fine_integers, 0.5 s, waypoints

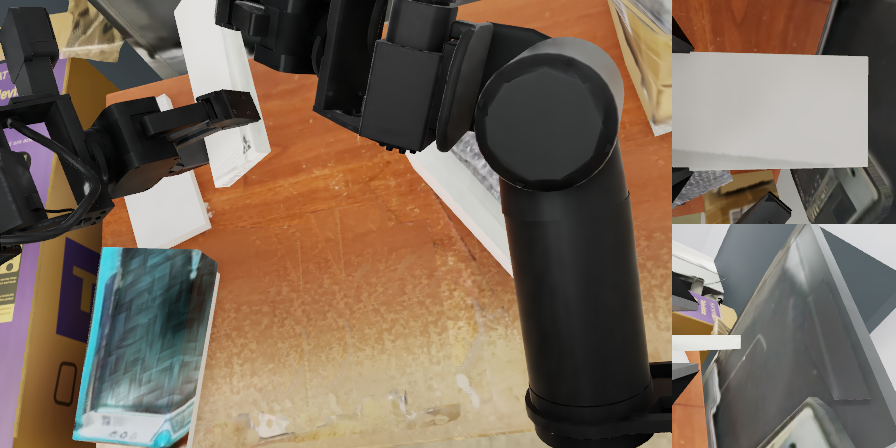R 510 -34 241, 67 64 -36, 22 -64 -73, 40. L 446 21 168, 39 -61 -69, -3 -75 66, 80. Camera 106 -225 739, 36 25 -90, -8 -95 -29
51034,-3367,24129,-20662,1427,-9524,3953,44598,2097,16797,23790,1427,5017,7966

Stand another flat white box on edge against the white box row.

50901,-3276,23798,-20723,1455,-9478,3960,44407,1977,16904,23755,1437,4955,6843
